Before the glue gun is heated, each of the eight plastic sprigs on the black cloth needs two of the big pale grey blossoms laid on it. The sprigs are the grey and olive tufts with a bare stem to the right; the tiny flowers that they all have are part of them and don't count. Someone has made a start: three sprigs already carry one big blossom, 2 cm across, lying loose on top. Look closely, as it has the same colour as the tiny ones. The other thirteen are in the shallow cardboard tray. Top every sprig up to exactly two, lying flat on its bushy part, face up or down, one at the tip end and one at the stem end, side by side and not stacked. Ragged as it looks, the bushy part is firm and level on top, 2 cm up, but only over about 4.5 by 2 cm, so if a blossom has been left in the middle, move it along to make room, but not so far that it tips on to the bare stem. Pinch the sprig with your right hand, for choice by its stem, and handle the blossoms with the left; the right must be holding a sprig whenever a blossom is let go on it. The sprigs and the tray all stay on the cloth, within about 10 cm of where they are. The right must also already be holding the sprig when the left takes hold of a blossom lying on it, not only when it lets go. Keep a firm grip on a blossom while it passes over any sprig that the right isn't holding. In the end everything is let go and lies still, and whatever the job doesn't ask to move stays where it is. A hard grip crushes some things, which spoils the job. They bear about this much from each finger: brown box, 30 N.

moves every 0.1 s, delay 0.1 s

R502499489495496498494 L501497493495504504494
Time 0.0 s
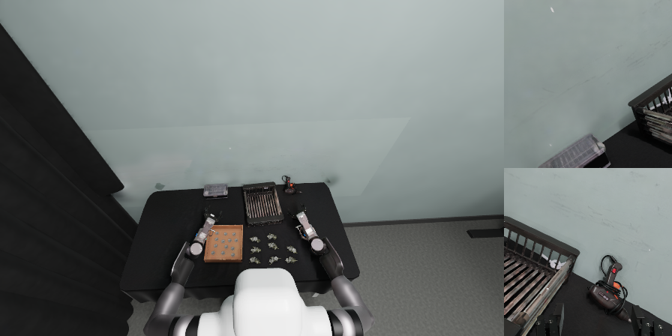C550 R558784419467505594589468533070e606763279 L443789417529505595588536471071e404762273

R504497477490492495494 L502495487489509509494
R509494470488489493488 L500490484488511511488
R508495468488488493488 L499488485489511511488
R508496468488489493488 L500488485489510511488
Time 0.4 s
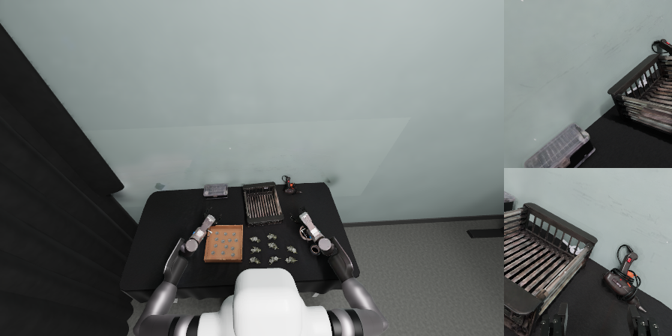C550 R560783408455523586581469550057e615756275 L444788410540526588578540452057e397755273

R507498467487489493488 L500489485488510511488
R506499467487489493488 L502490484488511510488
R506500468487489493488 L500490485489511510488
R505502467487488493488 L500492485489511511488
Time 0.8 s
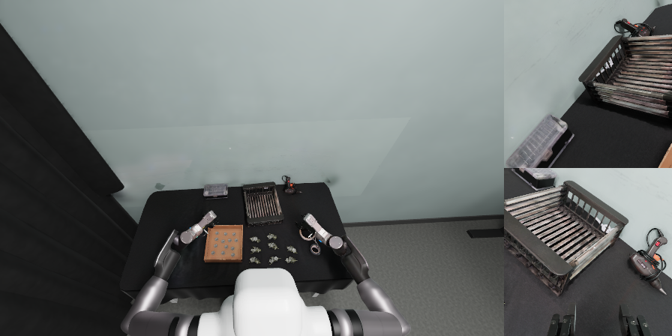C550 R562783395445543572568473568040e626743272 L445786403548548574563540433042e390746277

R505503468487488492488 L500492485488510511488
R504505469487489493488 L501492485488510511493
R502504472488490494488 L501492485489511511500
R502505475490491494488 L500494485489511510500
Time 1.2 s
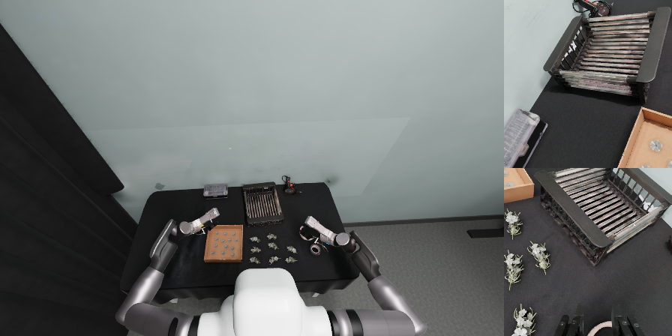C550 R563786381440561552554482582024e631733272 L446784395549568555545534418031e387739284

R501505477491492495492 L498495486488510510500
R500506480491493495500 L499497486488510511500
R500506482492493496500 L502497486489510511500
R499504485494494497500 L503498486489510510500
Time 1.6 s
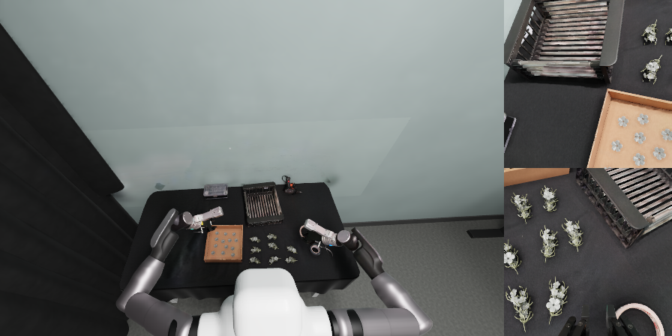C550 R563788372439570537543490590016e633729274 L446784388544583534528523407031e388733292

R501505487494495496500 L502499486489510509500
R501503493497497498500 L502498494494505505500e501482515
R500501494497497499500 L501499495495504505500e500480513
R500503492496497498500 L496501492493505507500
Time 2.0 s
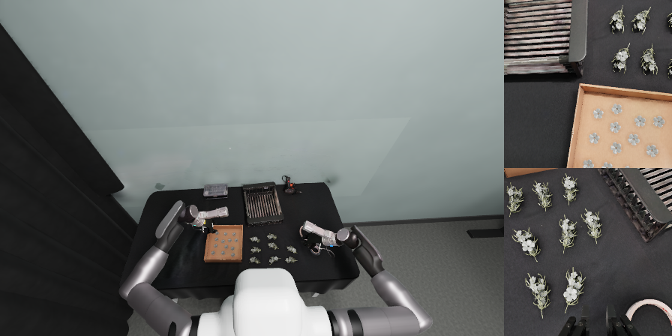C550 R563790368440575529537495593016e633728275 L447784383539590519516513402031e390728299

R500502495497498498500 L499500494495505505500
R499501495498498499500 L502500496496504503500
R499502494498498499500 L501501494495504504500e502483510
R500503494498498499500 L501501494496504504500e501479511
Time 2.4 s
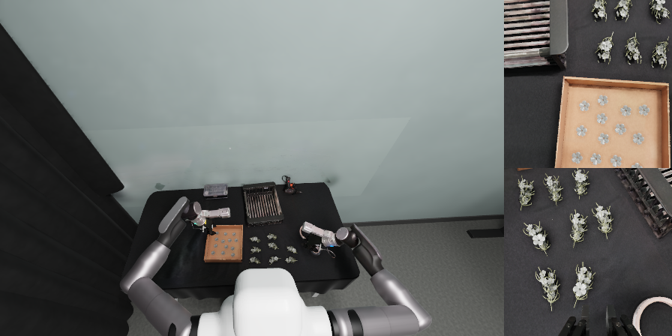C550 R563791365441577524534497594016e633728276 L447785380535593508510505401031e391723304

R500502494497497499500 L498500496496505505500
R500502494497497498500 L499500495495505505500
R500501497 L501500496497503503500
hold
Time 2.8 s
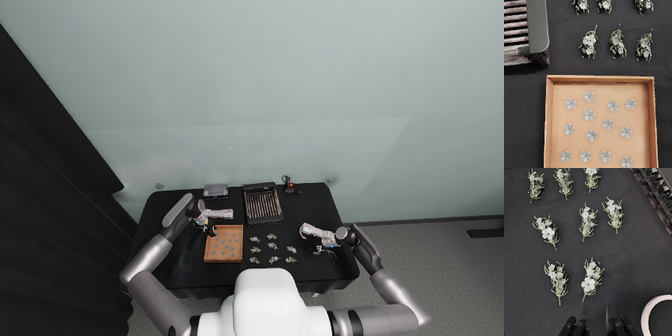C550 R563792363442579519531500595016e633728276 L447785378529596501504500400031e392717307

Le500494501
Le500494501
L498499501
hold
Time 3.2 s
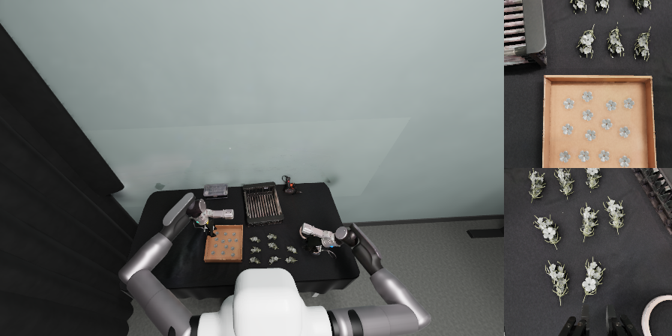C550 R563792363442579519531500595016e633728276 L447785377529596501503500400031e392715308

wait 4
R487503496500500501500 L500500500503512500500
R474507492501501502500 L500500500507523500500
R465509488500500504500 L499500500510532501500
R464510487500500504500 L499500499512538501500e494486495
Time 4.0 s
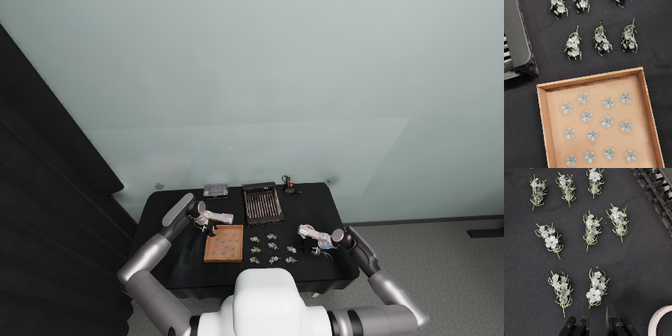C550 R556794361440577521532499595016e632730276 L447785378530595501474510404031e391714307

R472507490 L499500499509531501500e495483496
R471507489500500502500 L497499499510534501500
R469508490501501503500 L499499500514544501500
R477506491 L498501499509528501500
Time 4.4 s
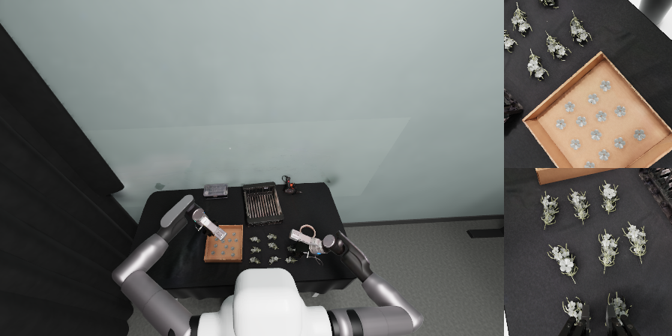C550 R544796357437575523533499594016e630735276 L447785378529596501426523437031e389710305

R479506492 L499501499508528500500e498489498
R476507493501501502500 L500500500513542500500e498489498
R470506491501500503500 L496500500515548501500
R473508490500500502500 L498500500515548501500
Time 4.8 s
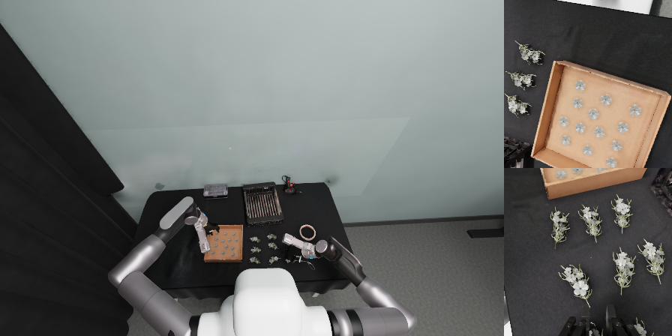C550 R535799354436573524534500594016e627741275 L447785378529596502405529490031e388708304

R474506492501500502500 L497500499514548501500
R485503495 L501501498507527499500
R486503495500500502500 L496499497510539502500e505456506
R484504495 L492499496515553503500e507457506
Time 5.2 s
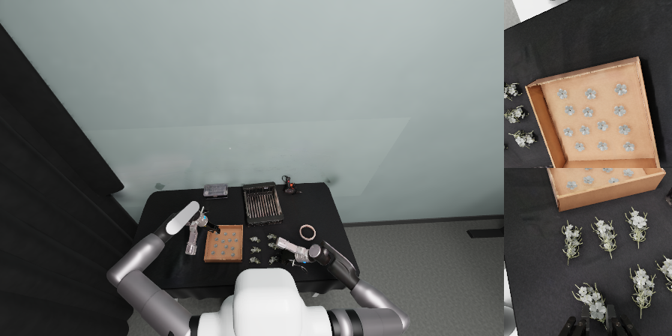C550 R528801352434571525535499594016e624745275 L449785380531595504409528531031e389704305

R480505493500501502500 L493499492517566503500e509459506
R482505494 L492500485517574505500e510462507
R484505494 L489502476516580508500e511467507
R486505495500500502500 L490511466510572510500e512476509
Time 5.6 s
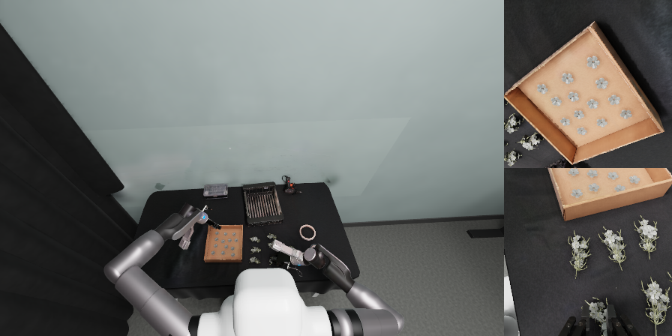C550 R521803349433570525536500593016e622749275 L451783386535593513432516572031e391696306

R486504496 L491519460504560511500e512484511
R489506496 L496523467501542509500e513492513
R489505497501500501500 L507519486501523504500
R491505498 L513517494502518501500
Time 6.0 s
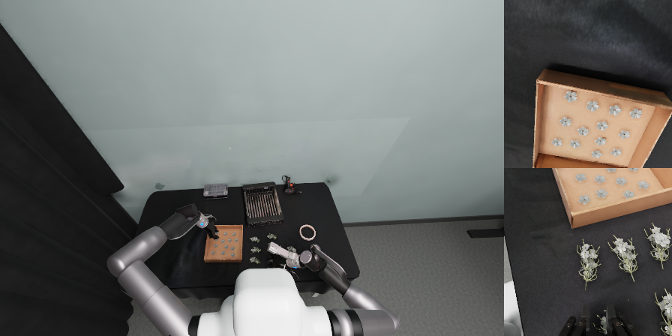C550 R516804348432568526536500593016e619752275 L451790376529596498485506599031e395692310

R491505497 L513519492502518501500
R493505498 L512518492502517501500
R493505498500501501500 L513517492502517501500
R495506499 L512516493502515500500
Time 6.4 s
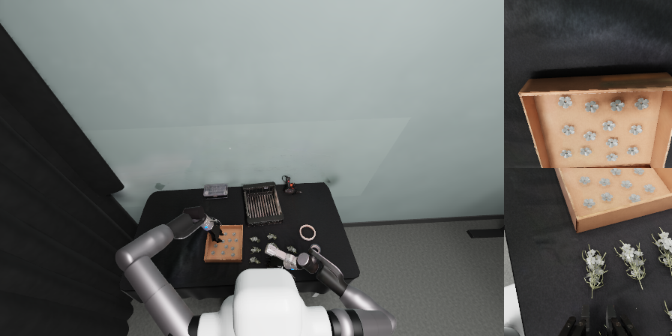C550 R513806347431568527536500593016e618754274 L456797373527596495510503599031e399693315

R496507498 L512515494501514500500e515498512
R498507500 L509514495501513501500e516496512
R499506500 L508511496502512501500
R500506500 L507509497502510501500
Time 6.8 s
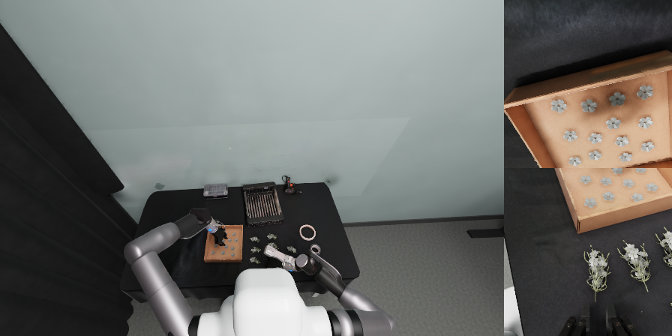C550 R512809346431567527536500593016e617755274 L460802371525596492528501596031e403694319

R500505500501500501500 L507509497501509501500
R500504500 L505507498501506500500
R501503500 L504506498
L504506497500502500500e507498504
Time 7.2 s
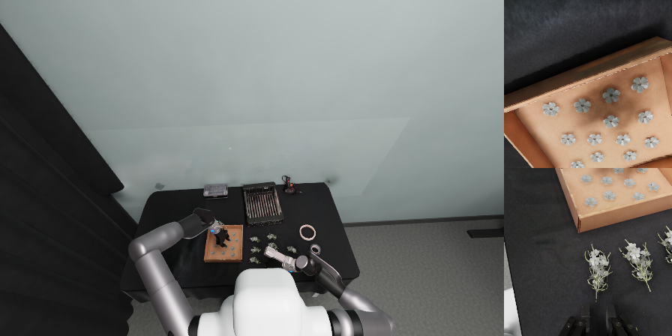C550 R512810346430566527536500593016e617755273 L462804370525597491535500594031e406694321

L504506497e508497505
L504505499
L504505499
L504504499
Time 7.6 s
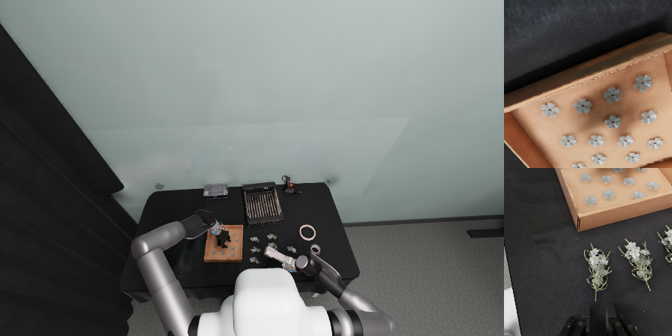C550 R512810346431567527536500593016e617755273 L463806369524597491536500593031e407694322

L503502498
L502501499
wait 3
L500503500
L499506500
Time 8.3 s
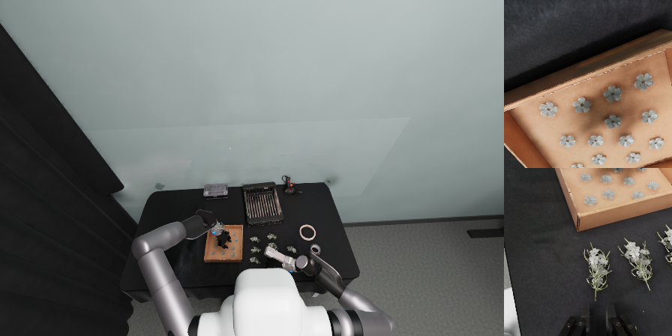C550 R512810346431567527536500593016e617755273 L464807369524597490537500593031e408694322

L497508501
L496508501
L496508502
L497507502
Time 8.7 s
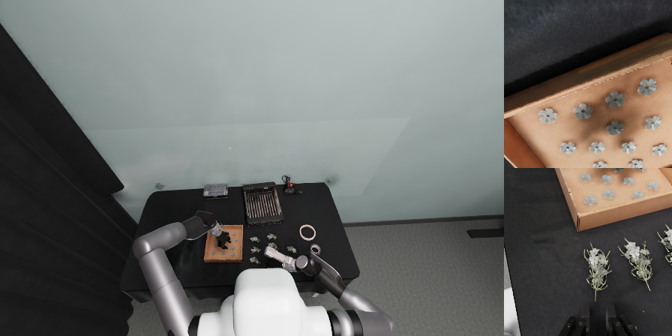C550 R512810346431567527536500593016e617755273 L463810369524596490536500593031e408696323

L497506501
L497506501
L497507501
L497508501
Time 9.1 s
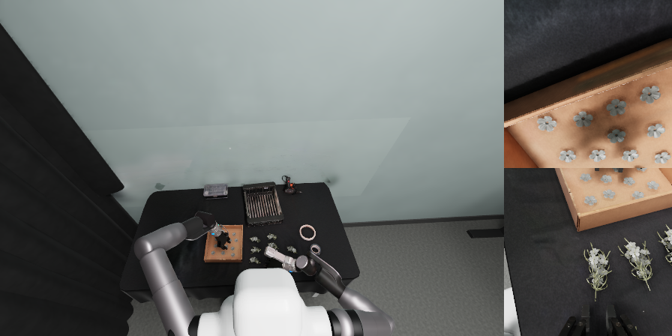C550 R512810346431567527536500593016e617755273 L462812370524596490536500593031e408697323

L497508501
L497508501
L498508501
L498505501
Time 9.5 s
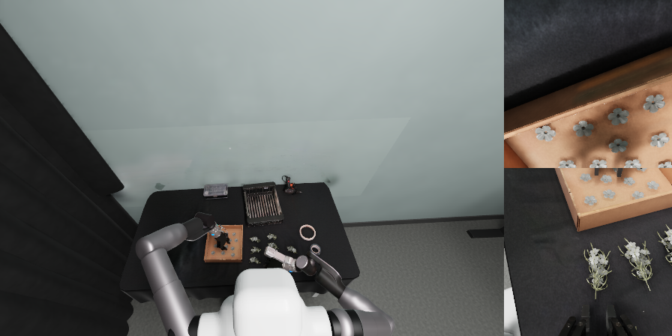C550 R512810346431567527536500593016e617755273 L461815370524597490536500593031e409699324

L499505501
L499507501
L499507500
L499506500
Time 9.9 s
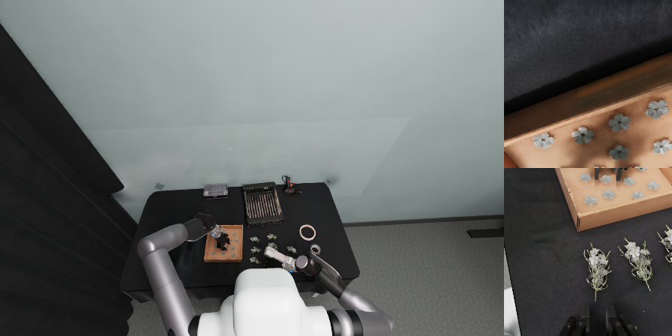C550 R512810346431567527536500593016e617755273 L461817370524596490536500593031e409700324

L499505501
L499505500
L499505500
L499504500
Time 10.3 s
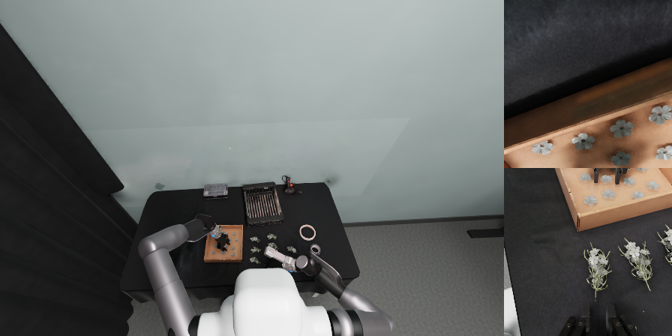C550 R512810346431567527536500593016e617755273 L461819370525596490536500593030e410701324

L500500500
hold
L500499500
hold
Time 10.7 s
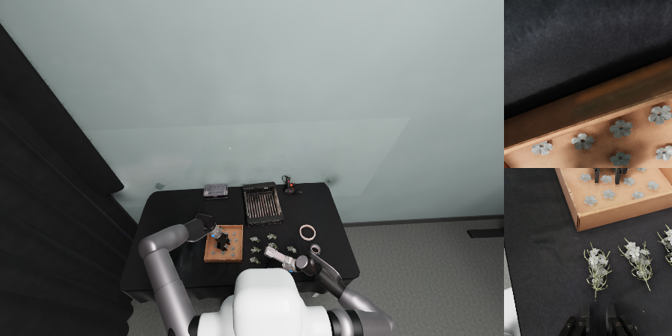C550 R512810346431567527536500593016e616756273 L461819370524596490536500593030e410701324

hold
R496505501 L500501500
R492509503500501500500 L500502500
R491511502 L499502500
R492511501499501500500 L499502500
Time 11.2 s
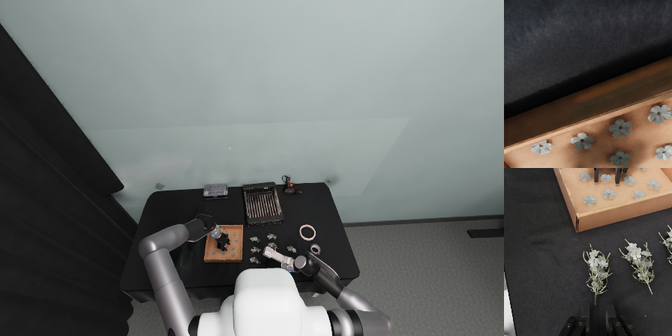C550 R510813347431567528537500593016e615757274 L461819370524597490537500593030e410701325

R495511501 L499502500
R496510501 L499502500
R498509501 L499502500
R499508501 L499503500
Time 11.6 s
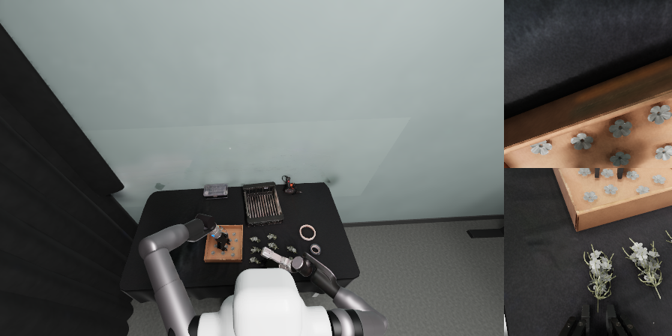C550 R508817347431567528537500593016e612759274 L461819370524597490537500593030e410701325

R500505500 L499503500500500500494
R500502500 L499503500500500500494
L499503499500500500488
L498502498500500501488
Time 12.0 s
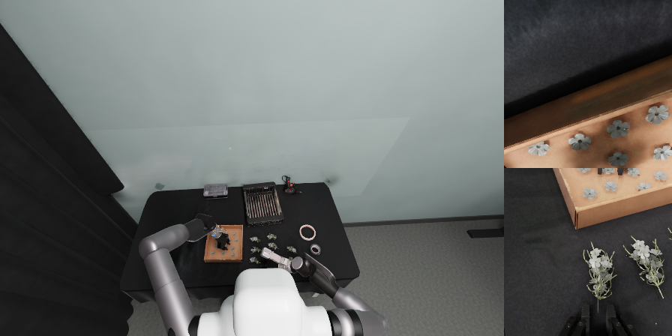C550 R508818347431567528538500593016e612759274 L462819371525596491537499593022e410702325

L498502498500500501488
L499501498499500500490
R500500500500501500494 L499492497499500500494
R500500500500501500494 L500484497500500500494
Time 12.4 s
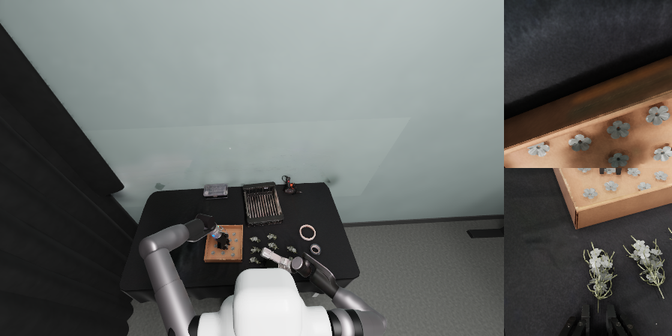C550 R508818348431567528538500592014e612759274 L461819369524597490537501593019e410701324

R499500499500500500492 L506477499501500500494
R500500500500500500493 L510476499501500500504
R500500500500500500495 L512478499
L509482500
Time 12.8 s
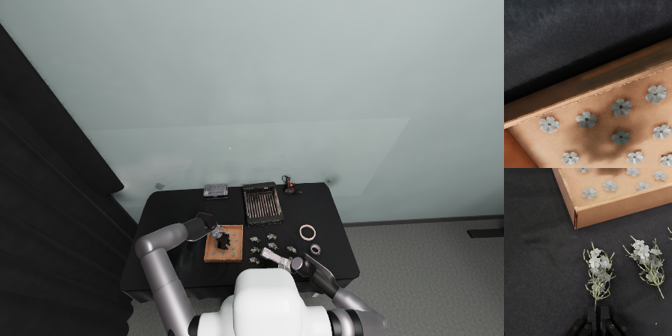C550 R508818347431567528538500592004e612760274 L464811368523597490537501593019e409697323

L505489501
L505491501
R500500500500500500504 L506491500
L507490500
